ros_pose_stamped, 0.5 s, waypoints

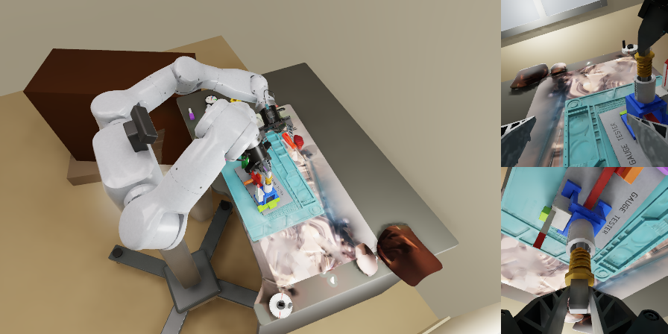R 403 -47 183, 27 -41 -87, 84 53 1, 15. L 519 54 175, -4 -93 -38, -96 14 -25, 82. Camera 68 -577 1118, 26 51 -82, 89 -45 0
right_pose: {position: {x: 0.4031, y: -0.0469, z: 0.1835}, orientation: {x: 0.468, y: 0.847, z: -0.118, w: 0.225}}
right_gripper: {position: 0.0148}
left_pose: {position: {x: 0.5185, y: 0.0535, z: 0.1753}, orientation: {x: 0.486, y: -0.672, z: 0.437, w: 0.348}}
left_gripper: {position: 0.0819}

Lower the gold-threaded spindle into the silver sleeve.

right_pose: {position: {x: 0.4028, y: -0.0475, z: 0.1733}, orientation: {x: 0.468, y: 0.846, z: -0.119, w: 0.225}}
right_gripper: {position: 0.0000}
left_pose: {position: {x: 0.5187, y: 0.0535, z: 0.1755}, orientation: {x: 0.486, y: -0.672, z: 0.437, w: 0.348}}
left_gripper: {position: 0.0823}
